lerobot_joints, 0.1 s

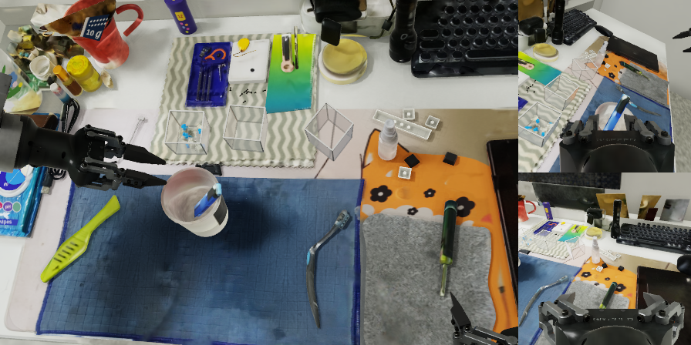R joints -122 72 72 134 20 -31 -39, 297 -344 172, 78 23 -59, 28 -96 0, 102. L joints 146 40 -66 -90 -90 -3 42, 444 87 147, 2 -82 -57, -90 -27 34, 40. Camera 148 -198 855, 38 18 -91, 7 -98 -17
{"right_j1.pos": -121.5, "right_j2.pos": 71.7, "right_j3.pos": 71.6, "right_j4.pos": 133.8, "right_j5.pos": 20.4, "right_j6.pos": -31.1, "right_j7.pos": -38.5, "right_grip.pos": 100, "left_j1.pos": 146.5, "left_j2.pos": 40.0, "left_j3.pos": -65.9, "left_j4.pos": -90.0, "left_j5.pos": -89.8, "left_j6.pos": -2.7, "left_j7.pos": 41.6, "left_grip.pos": 39}

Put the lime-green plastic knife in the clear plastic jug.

{"right_j1.pos": -121.5, "right_j2.pos": 71.7, "right_j3.pos": 71.6, "right_j4.pos": 133.8, "right_j5.pos": 20.4, "right_j6.pos": -31.1, "right_j7.pos": -38.5, "right_grip.pos": 100, "left_j1.pos": 139.7, "left_j2.pos": 42.3, "left_j3.pos": -63.0, "left_j4.pos": -92.7, "left_j5.pos": -95.9, "left_j6.pos": 14.3, "left_j7.pos": 36.2, "left_grip.pos": 45}
